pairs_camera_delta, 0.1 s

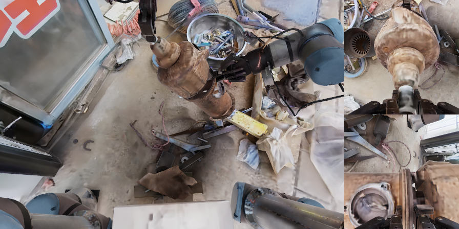R 160 -138 586, -80 22 56, -60 -38 -71, 19. L -58 -221 442, -3 40 91, -6 91 -40, 26. Camera 754, -1 -41 -91

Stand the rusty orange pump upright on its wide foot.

R: position x=+3 y=+1 z=+1 rotation rx=-0.2 ry=+0.4 rz=-0.1 grip=-19 | L: position x=+0 y=+0 z=+0 rotation rx=+0.0 ry=+0.1 rz=+0.0 grip=-22
